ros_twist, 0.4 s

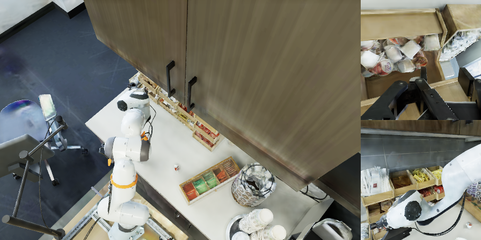R 651 512 127, 73 35 -59, -22 94 28, 48. Camera -15 -375 1722, 35 29 -89, 64 -77 0

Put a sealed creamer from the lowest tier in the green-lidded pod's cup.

twist: {linear: {x: 0.001, y: 0.000, z: 0.003}, angular: {x: 0.00, y: 0.00, z: -0.01}}
gripper: {position: 0.049}
